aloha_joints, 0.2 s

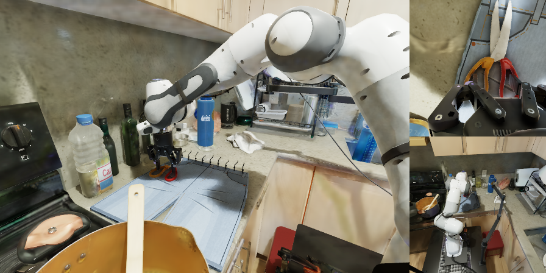R joints -29 39 21 -88 -19 124 -106, 688 -159 33, 0 -4 -100, -97 -24 1, 62. Camera 201 372 432, 47 -81 -34, -86 -51 1
[-0.504, 0.682, 0.358, -1.539, -0.332, 2.173, -1.854, 0.71]

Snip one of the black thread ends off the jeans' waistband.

[-0.530, 0.715, 0.376, -1.503, -0.301, 2.158, -1.908, 0.71]
